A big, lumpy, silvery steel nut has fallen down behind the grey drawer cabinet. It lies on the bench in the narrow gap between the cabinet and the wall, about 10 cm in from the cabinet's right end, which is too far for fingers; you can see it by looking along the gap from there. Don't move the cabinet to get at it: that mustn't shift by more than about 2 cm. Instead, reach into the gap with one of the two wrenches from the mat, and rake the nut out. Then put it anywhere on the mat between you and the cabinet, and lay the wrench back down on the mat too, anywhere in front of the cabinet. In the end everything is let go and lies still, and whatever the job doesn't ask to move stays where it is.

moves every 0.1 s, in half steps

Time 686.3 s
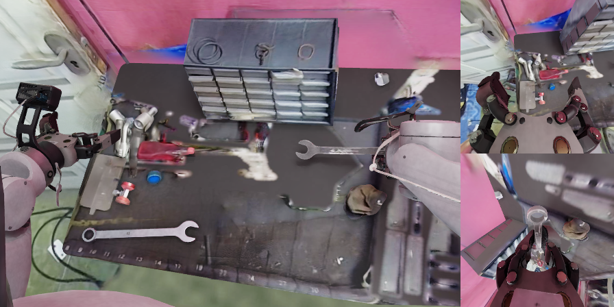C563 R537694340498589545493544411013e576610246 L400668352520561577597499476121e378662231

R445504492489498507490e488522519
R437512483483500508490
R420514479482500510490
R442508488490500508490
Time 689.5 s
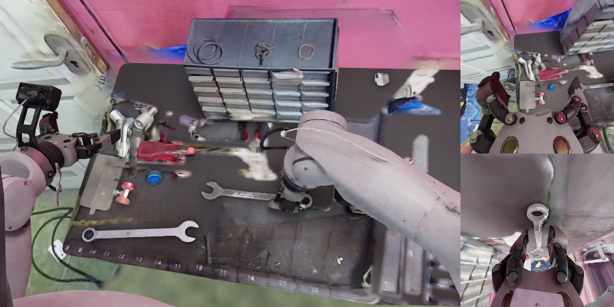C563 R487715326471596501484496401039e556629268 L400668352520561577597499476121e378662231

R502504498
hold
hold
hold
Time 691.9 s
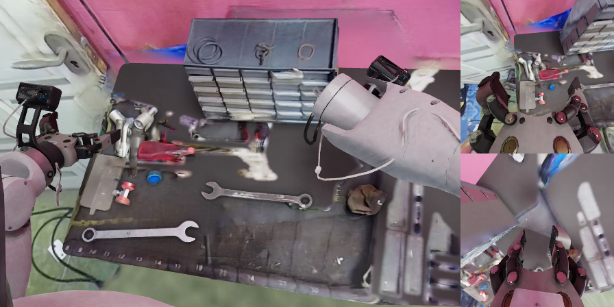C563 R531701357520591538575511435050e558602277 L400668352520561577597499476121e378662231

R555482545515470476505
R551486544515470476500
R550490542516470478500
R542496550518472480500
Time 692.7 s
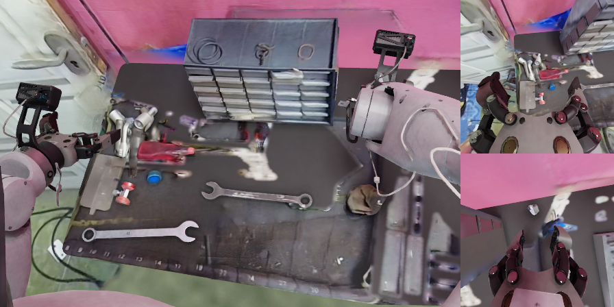C563 R545701378521572567596500470054e553602281 L400668352520561577597499476121e378662231

R498518539511488495500
R494516536510490498500
R495514532508492498500
R493512526506492499500
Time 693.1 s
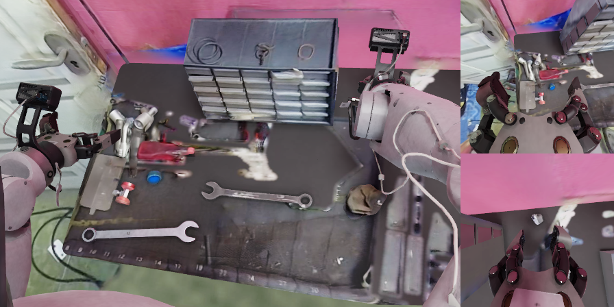C563 R545704385517567573597500477054e549607284 L400668352520561577597499476121e378662231

R495510522506494499500
R495508515504496499500
R493508514504496499500
R493506516504496499500
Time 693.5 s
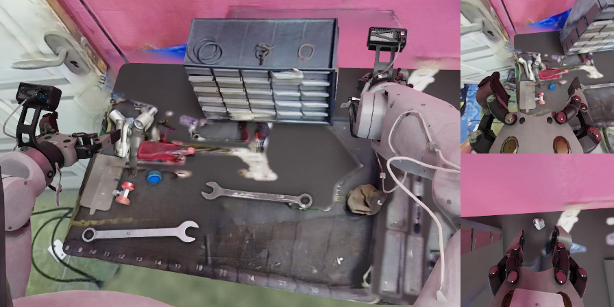C563 R544706388516565575598500479054e547609284 L400668352520561577597499476121e378662231

R493506516504496499500
R495504513504496499500
R494502510
R495500503
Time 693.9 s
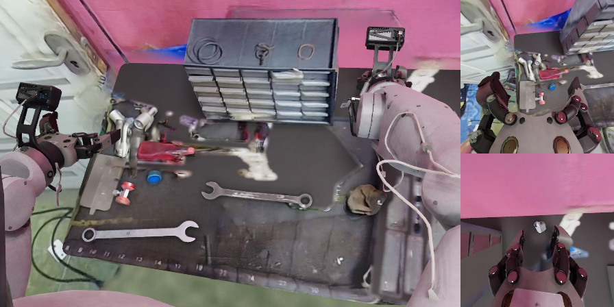C563 R544707390515563576598499481054e545612285 L400668352520561577597499476121e378662231

R494500501e503506495
R496500501e505506495
hold
hold
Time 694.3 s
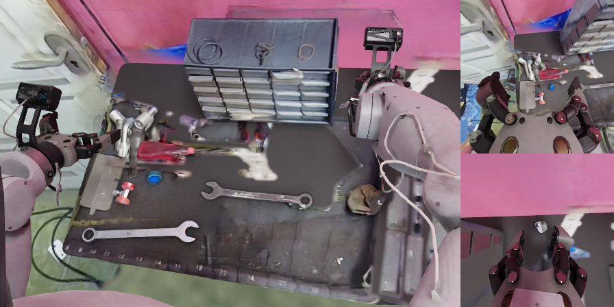C563 R543707390514563576598499482054e545613285 L400668352520561577597499476121e378662231

hold
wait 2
R507512511
R512526518
R510532516
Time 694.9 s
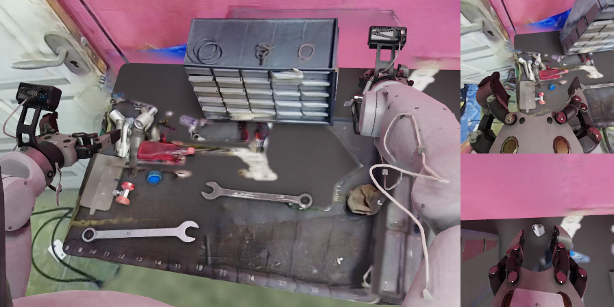C563 R546709393515563577598499482054e543616285 L400668352520561577597499476121e378662231

R502524510
R498518509
R496516511
R496516511
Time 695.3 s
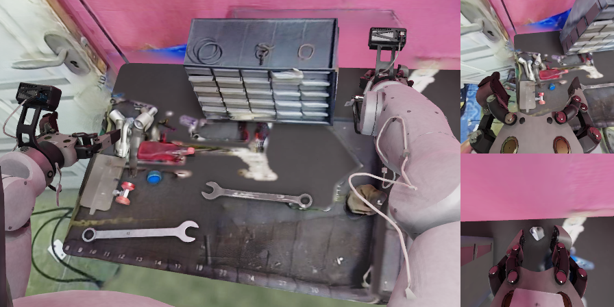C563 R547713395515563577598499482054e538621286 L400668352520561577597499476121e378662231

R496514509
R495512505
R495512505500498500493
R495514507500498500493
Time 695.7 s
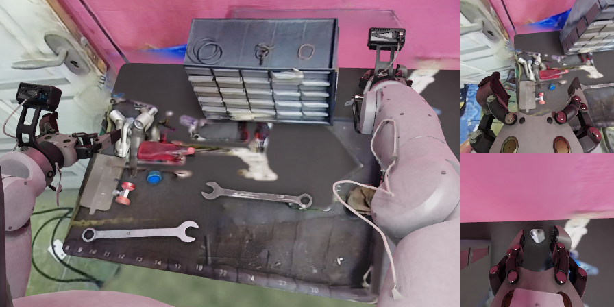C563 R547714396514562577598499482051e534625286 L400668352520561577597499476121e378662231

R497510507500500500495
R494506501500500500460
R494504499500500502460
R496502501500500502463
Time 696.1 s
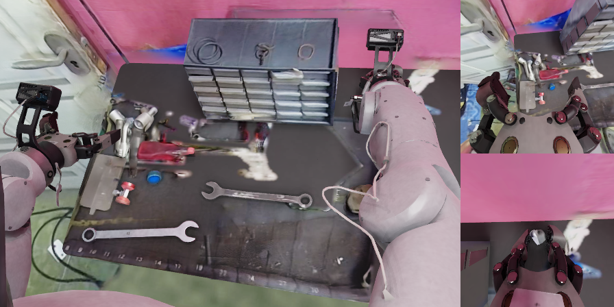C563 R547715397514562577598499482033e531628285 L400668352520561577597499476121e378662231

R498502500500500500468
R496502499500500500468
R496502499500500500468
hold
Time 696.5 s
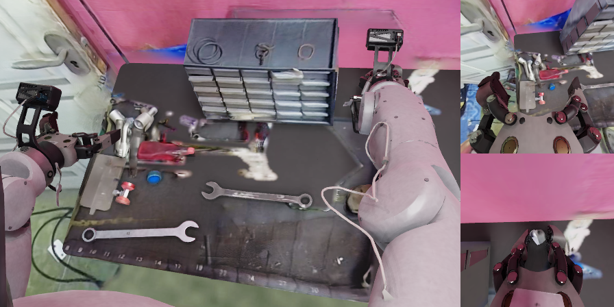C563 R546715397514562577598499482033e532627285 L400668352520561577597499476121e378662231

hold
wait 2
R503484479
R501476469
R505454450
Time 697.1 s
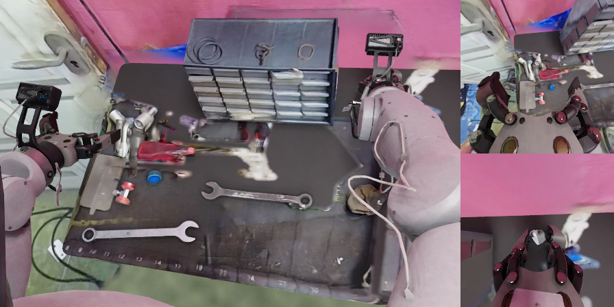C563 R545714392514563576598499482033e540620285 L400668352520561577597499476121e378662231

R507452439
R503462432
R502474434
R499480433e560476458
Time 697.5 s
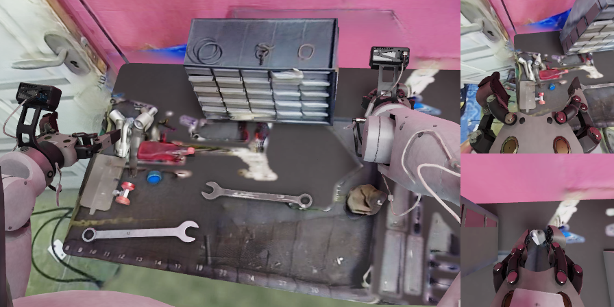C563 R545708378514563577598499483033e554609279 L400668352520561577597499476121e378662231

R499486431e555486453
R497490429
R497492451
R492490455
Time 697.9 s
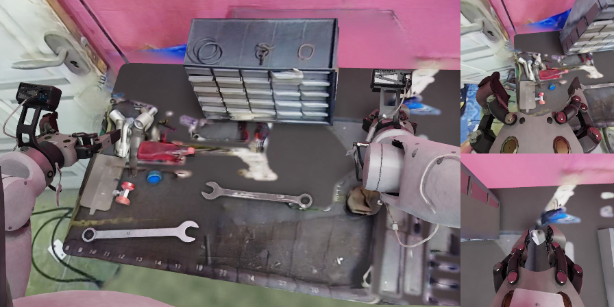C563 R543707366514563577598499482033e562607272 L400668352520561577597499476121e378662231

R485488444
R479492435
R467494444
R452494451e514514479
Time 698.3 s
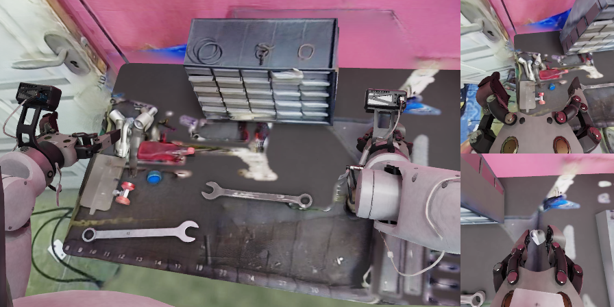C563 R538706355515562577598498482033e566607268 L400668352520561577597499476121e378662231

R448498458e509518484
R442500468
R434498478
R422498480
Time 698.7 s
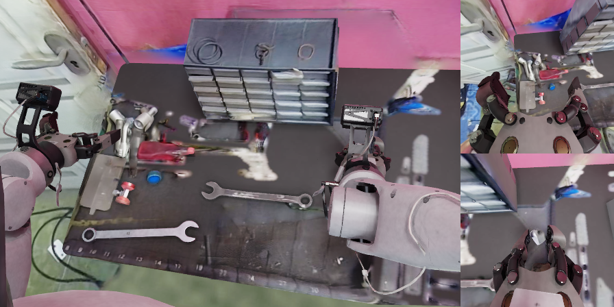C563 R527705348515562577598498481033e565610267 L400668352520561577597499476121e378662231

R444498488
R446500487
R438498487
R418500481
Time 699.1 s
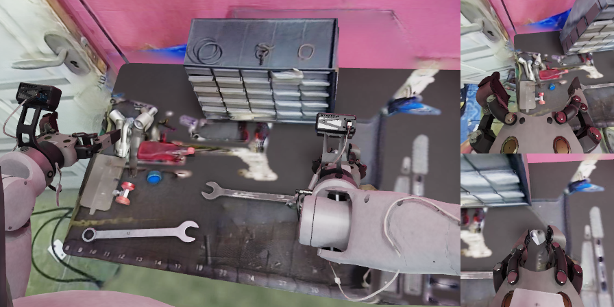C563 R516706345515562577598498481033e562614270 L400668352520561577597499476121e378662231

R442500486
R444506488
R443506490e465516528
R434508488e460516531
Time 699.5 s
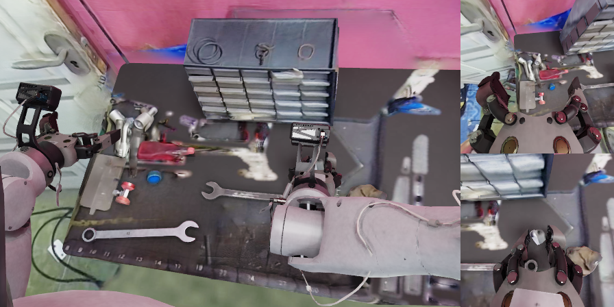C563 R504707342515563576598499481033e557619273 L400668352520561577597499476121e378662231

R458502495
R469508499
R474512502
R471512500e469498525
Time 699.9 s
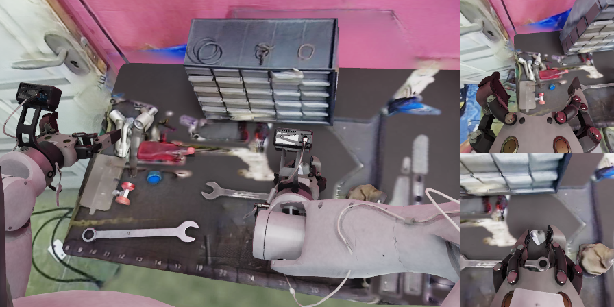C563 R498709341515563576598499482033e552622277 L400668352520561577597499476121e378662231

R477510499e470490529
R482502504
R489502507
R493506506
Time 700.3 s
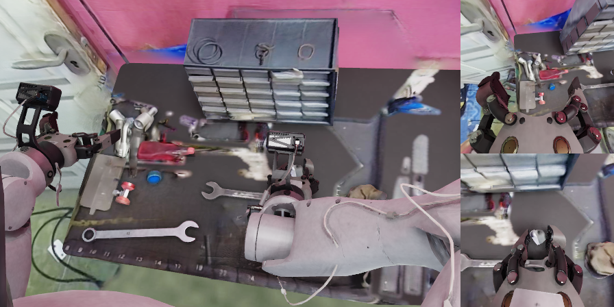C563 R495711342514563577598499482033e547621280 L400668352520561577597499476121e378662231

R492512502e474486522
R492512502e471482527
R492504508
R497502505
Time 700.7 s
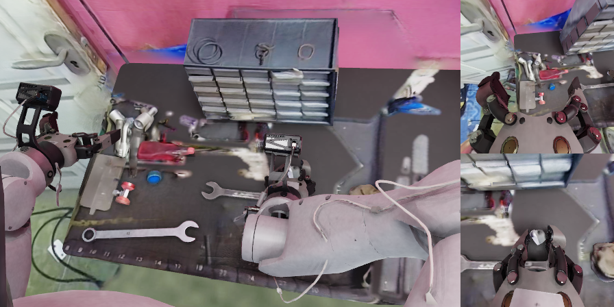C563 R493713342514562577598499482033e544620283 L400668352520561577597499476121e378662231

hold
hold
hold
R502502500500500500526
R502502500500500500526
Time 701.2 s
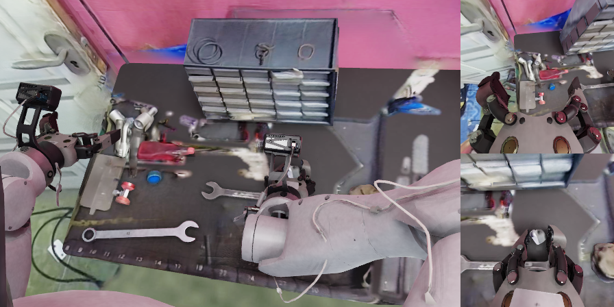C563 R493713342514562577598500482034e543620283 L400668352520561577597499476121e378662231

R502502500500500500523
R500498500500500500507
hold
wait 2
R508466488
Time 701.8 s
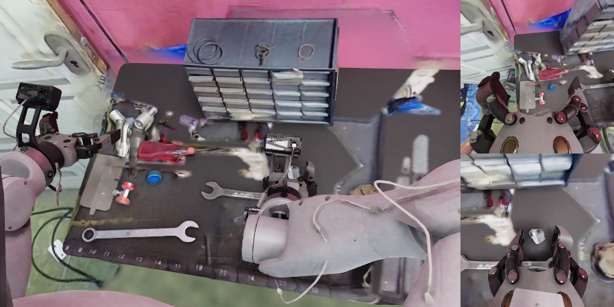C563 R494712341514563577598499482057e545618283 L400668352520561577597499476121e378662231

R515432474
R526408472
R537402473e555424482
R549398473502500502508e558410475
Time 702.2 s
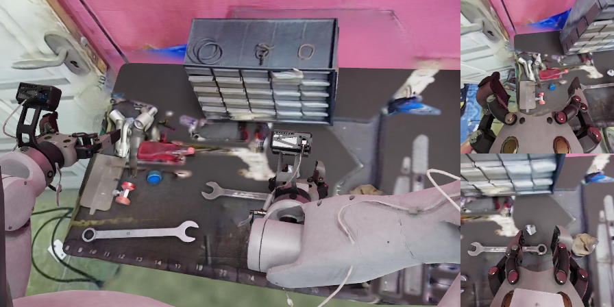C563 R499696334514563576598499483059e554609280 L400668352520561577597499476121e378662231

R557396473502500500508
R540436485502502500506
R516474498
R504496501
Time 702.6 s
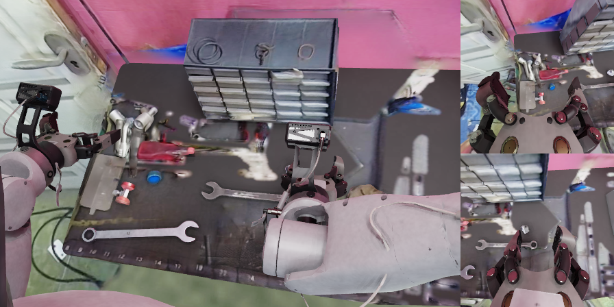C563 R505686332514563577598500482065e561599275 L400668352520561577597499476121e378662231

hold
hold
hold
hold
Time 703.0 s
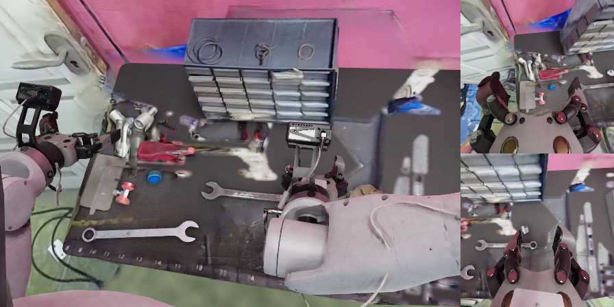C563 R505686332514562577598499482065e561599275 L400668352520561577597499476121e378662231

hold
hold
hold
hold
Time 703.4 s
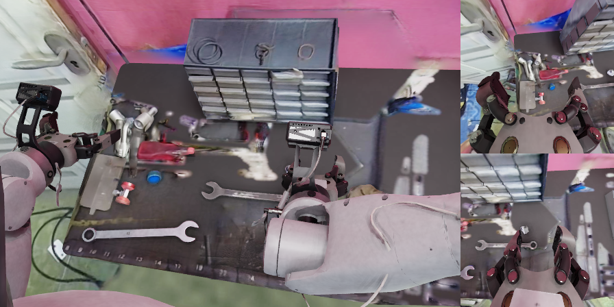C563 R505685332514562577598499482065e561599275 L400668352520561577597499476121e378662231

hold
hold
hold
hold
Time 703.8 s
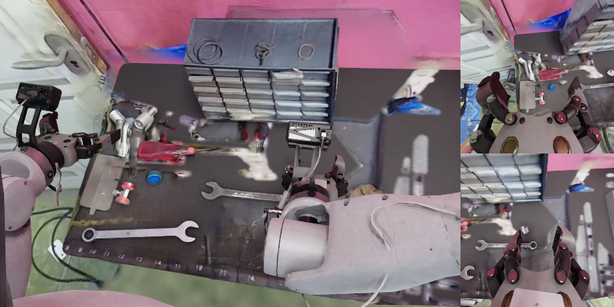C563 R505685332514562577598499482065e561599275 L400668352520561577597499476121e378662231

done
